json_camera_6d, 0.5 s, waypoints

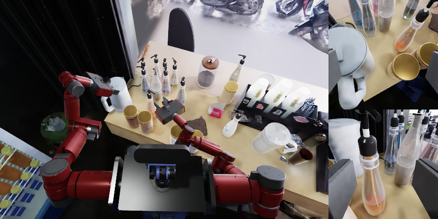R -24 -44 1165, -54 -55 64, 82 -49 28, 54. L -291 -123 1092, 51 6 86, 65 63 -43, 78. Camera 1232, 0 -51 -86
{"right": {"position": [-0.024, -0.044, 1.165], "rotation": [-0.162, -0.677, -0.718, 0.823, -0.494, 0.280], "gripper": 0.054}, "left": {"position": [-0.291, -0.123, 1.092], "rotation": [0.565, -0.776, -0.281, 0.651, 0.628, -0.426], "gripper": 0.078}}

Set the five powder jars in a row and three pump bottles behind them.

{"right": {"position": [0.118, -0.030, 1.033], "rotation": [-0.010, -0.574, -0.818, 0.997, -0.073, 0.039], "gripper": 0.054}, "left": {"position": [-0.291, -0.123, 1.092], "rotation": [0.564, -0.776, -0.283, 0.651, 0.629, -0.425], "gripper": 0.078}}
